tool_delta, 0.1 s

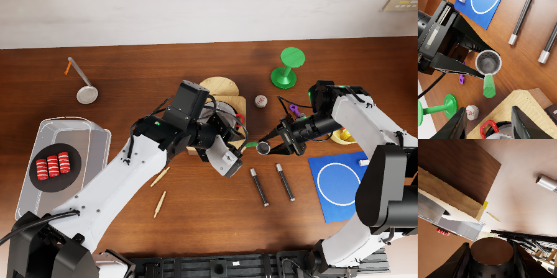R 155 681 247, -75 64 -13, 47 38 -80, 35. L 65 605 229, 76 64 10, -50 68 -54, 35. Camera 796, 0 93 36, 100 0 0

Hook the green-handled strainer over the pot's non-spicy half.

R500500500500500500465 L499501502500500499499
